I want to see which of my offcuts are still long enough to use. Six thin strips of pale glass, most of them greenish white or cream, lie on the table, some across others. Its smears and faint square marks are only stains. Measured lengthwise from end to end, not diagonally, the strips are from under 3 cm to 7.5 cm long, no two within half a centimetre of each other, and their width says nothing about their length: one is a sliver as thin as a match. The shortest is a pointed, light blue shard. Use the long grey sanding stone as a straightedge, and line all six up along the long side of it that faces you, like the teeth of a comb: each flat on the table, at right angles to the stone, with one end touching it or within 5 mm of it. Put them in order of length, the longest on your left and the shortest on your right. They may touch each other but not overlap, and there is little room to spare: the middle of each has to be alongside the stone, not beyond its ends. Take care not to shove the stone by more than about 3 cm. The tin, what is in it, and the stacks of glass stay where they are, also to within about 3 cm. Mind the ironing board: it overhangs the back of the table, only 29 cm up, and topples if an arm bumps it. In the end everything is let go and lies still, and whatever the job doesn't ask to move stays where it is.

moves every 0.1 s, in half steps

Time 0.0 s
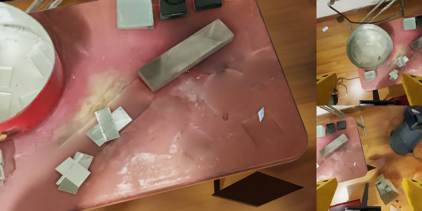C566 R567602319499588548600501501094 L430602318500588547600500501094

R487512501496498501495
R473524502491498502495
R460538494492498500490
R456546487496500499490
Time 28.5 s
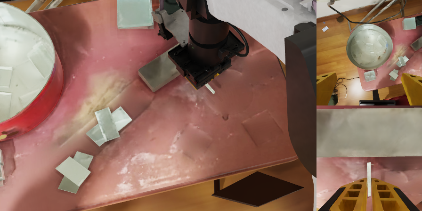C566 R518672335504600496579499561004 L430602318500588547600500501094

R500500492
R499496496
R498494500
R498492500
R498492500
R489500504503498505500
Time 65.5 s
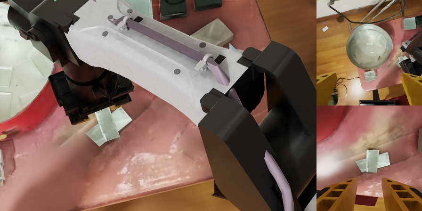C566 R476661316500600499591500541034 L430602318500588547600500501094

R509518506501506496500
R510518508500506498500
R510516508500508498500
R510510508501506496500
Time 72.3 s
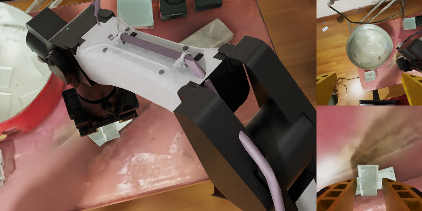C566 R478676317501600499593499537034 L430602318500588547600500501094

R500500498498500500490
R500500498498500500490
R500500498498500500490
R500500498498500500491
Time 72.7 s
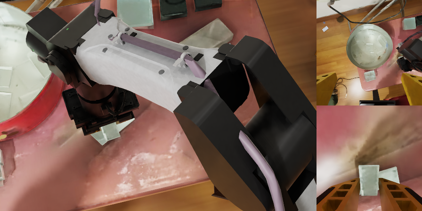C566 R478676317501600499593499537025 L430602318500588547600500501094

R498500498498500500492
R498500498500500500495
R498500500500500500505
R493466505507500508500
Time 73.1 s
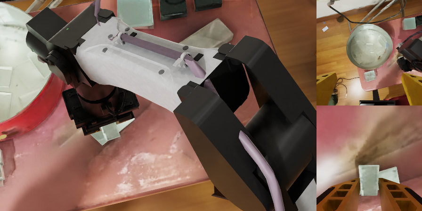C566 R478676317501600499593499537025 L430602318500588547600500501094

R488432510511500515500
R501400515510496512500
R516372522508492510500
R533384536510490512500
R546410551511490515500
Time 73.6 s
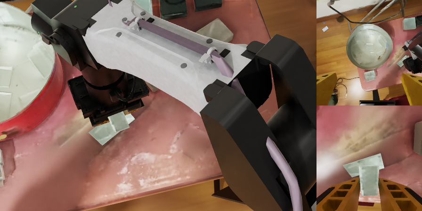C566 R483666318502600499592499540025 L430602318500588547600500501094

R560436543508488510500
R568454537505486507500
R573466534505484505500
R573468534505484505500
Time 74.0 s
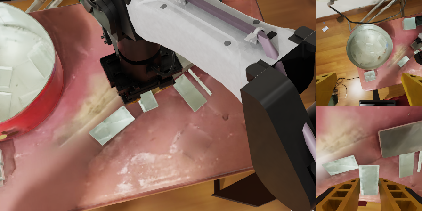C566 R495663325502600498590499543025 L430602318500588547600500501094

R574466536505482505500
R574464538507482506500
R574464538507482506500
R573464542507482506500
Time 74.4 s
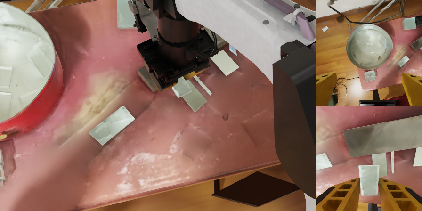C566 R508663332502600497587500548025 L430602318500588547600500501094

R570464546509482506500
R565462549509482506500
R549484537507482506500
R531500529505484503500
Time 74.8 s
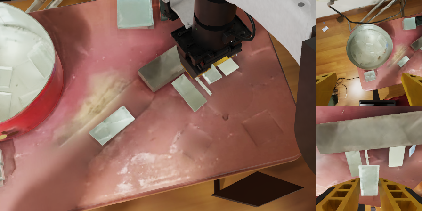C566 R519663338502600497584500554025 L430602318500588547600500501094

R519514518503484503500
R516524514500488502500
R515526505498492500500
R512524501498494500500
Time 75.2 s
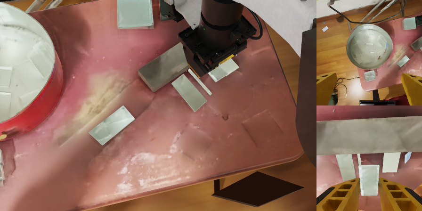C566 R521667340501600497581500559025 L430602318500588547600500501094

R506520499
R504518499498498502500
R505518497
R504518499498498500500
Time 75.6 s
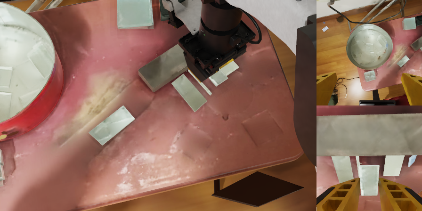C566 R522670339502600496580501560025 L430602318500588547600500501094

R502518498
R502514498
R502508498
R502504500
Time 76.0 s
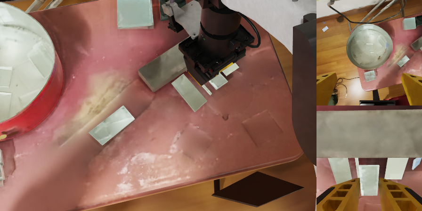C566 R522672339502600496579501561025 L430602318500588547600500501094

hold
hold
R501506506
R500512510503500503500
R499514512
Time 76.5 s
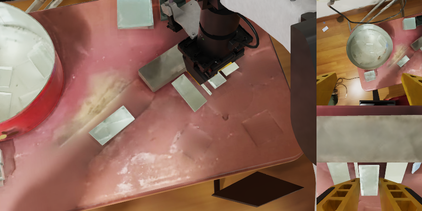C566 R522673340502600497579501561025 L430602318500588547600500501094

R502514511503502503500
R502510509
R501510504
R502514502
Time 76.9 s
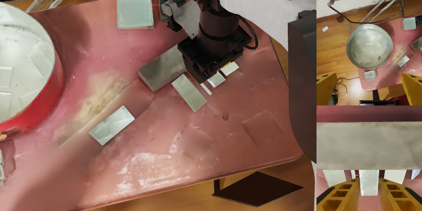C566 R522675341501600498579500561025 L430602318500588547600500501094

R502512500
R502508498
hold
hold
hold
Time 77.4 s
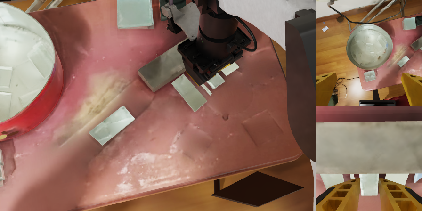C566 R522676341501600498579500561025 L430602318500588547600500501094

R502500500500500502514
R502500500500500502506
R498464508509500504500
R491428514519500508500
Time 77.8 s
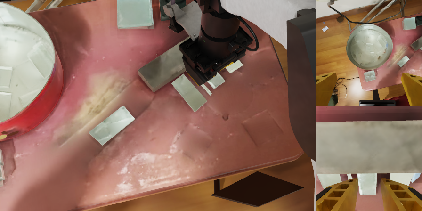C566 R522676342501600499579500561031 L430602318500588547600500501094

R474398505517510508500
R456370495511520506500
R441368488510538508500
R424378492516548510500
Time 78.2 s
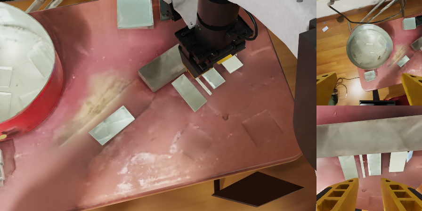C566 R519664339502600498585500553031 L430602318500588547600500501094

R422404481516556510500
R423426478514562511500
R422442471512564511500
R423450469510566510500
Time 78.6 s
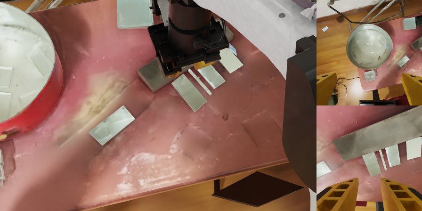C566 R509660334501600499596499529031 L430602318500588547600500501094

R423450469510566510500
R423452469510566510500
R423456469510566510500
R423460469508566510500
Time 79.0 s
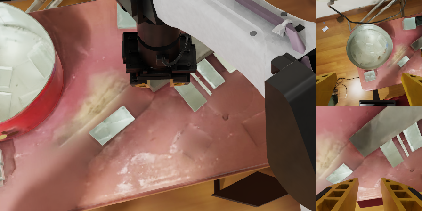C566 R498660327501600500600499500031 L430602318500588547600500501094

R423468467506566509500
R423478467503566507500
R424488463501566504500
R424498463499568504500
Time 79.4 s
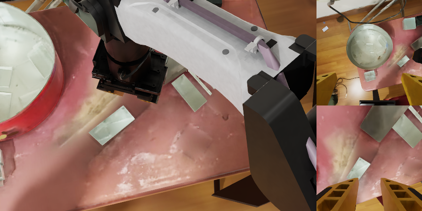C566 R488659321501600500596499471031 L430602318500588547600500501094

R424496461499568504500
R428488464501564504500
R444482476503550505500
R455482482503550507500
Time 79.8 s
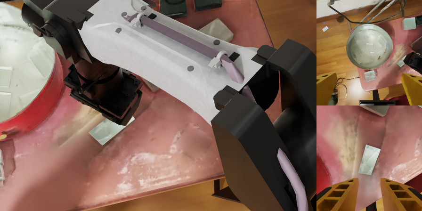C566 R480661316502600500584498446031 L430602318500588547600500501094

R462488488503552507500
R471498492501544504500
R480502496501530504500
R485504501501520504500
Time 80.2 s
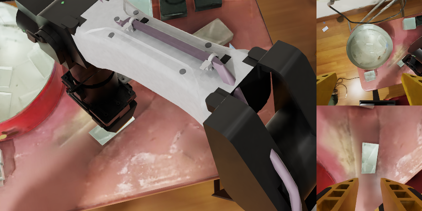C566 R479662316502600499572498431031 L430602318500588547600500501094

R491506502501514504500
R498510500500510502500
R503514497498510500500
R503514497498510500500
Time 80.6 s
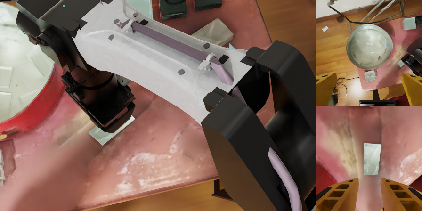C566 R478663316501600500570500428031 L430602318500588547600500501094

R502512498498508500500
R502508498498506500500
R502504500
hold
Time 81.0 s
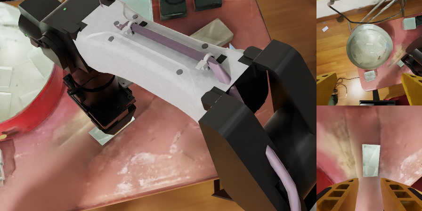C566 R479665316501600500569499428031 L430602318500588547600500501094

hold
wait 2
R502520500498504500515
R506534501498504500515
R508538500498502500507
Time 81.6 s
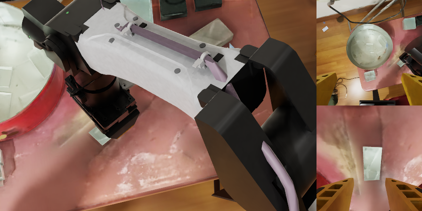C566 R479668316501600500568499426045 L430602318500588547600500501094

R509534498
R504526499
R502522498
R505520497
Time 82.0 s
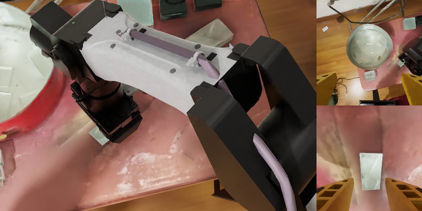C566 R480673316501600500567499426045 L430602318500588547600500501094

R504518499
R502514498
R500514498
R500516498
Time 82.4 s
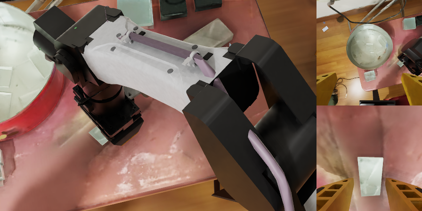C566 R480675317501600500567499426045 L430602318500588547600500501094

R500512498
R500506498
hold
hold
R500502498500500500495
